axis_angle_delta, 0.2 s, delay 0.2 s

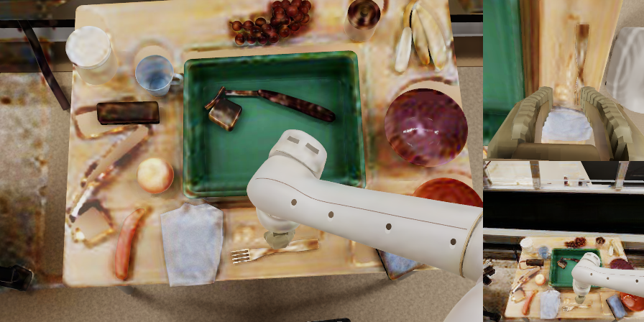R 393 -108 96, 0 0 -100, -100 -4 0, 41. Camera 154 -20 1323, 28 -3 -96, -10 -99 0

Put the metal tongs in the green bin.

position: -2.0 -0.1 -1.4; rotation: 0.02 -0.49 0.87 1.1; gripper: 4.2
